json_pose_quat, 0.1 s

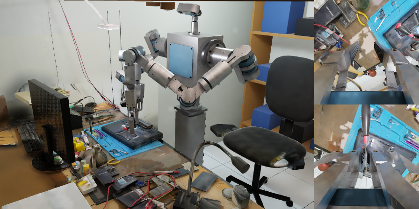R 367 -42 141, 9 4 -99, 47 -88 0, 7. L 478 129 189, -5 -5 -100, -60 -80 8, 43. Camera 1094 1239 773, -53 -78 -34, -83 56 0
{"right": {"position": [0.367, -0.042, 0.141], "rotation": [0.010, -0.969, -0.241, -0.049], "gripper": 0.007}, "left": {"position": [0.478, 0.129, 0.189], "rotation": [0.034, 0.948, -0.315, -0.016], "gripper": 0.043}}

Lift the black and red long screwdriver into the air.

{"right": {"position": [0.368, -0.042, 0.141], "rotation": [0.009, -0.970, -0.240, -0.048], "gripper": 0.000}, "left": {"position": [0.478, 0.126, 0.188], "rotation": [0.037, 0.947, -0.318, -0.016], "gripper": 0.044}}
